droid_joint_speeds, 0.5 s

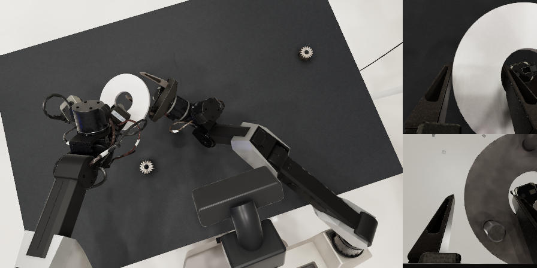R joints 39 147 -121 -76 20 151, 516 107 247, 54 65 54, -61 74 -28, 63. L joints -28 93 -103 34 21 -40, 477 194 222, 65 -7 -76, 32 -88 36, 47. Camera 228 36 930, 18 -6 -98, -31 -95 0

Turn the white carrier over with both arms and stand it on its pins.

[-0.03, -0.17, 0.46, -0.07, -0.10, -0.05, 0.35, -0.01, -0.01, 0.04, -0.03, 0.01, 0.00, 0.96]
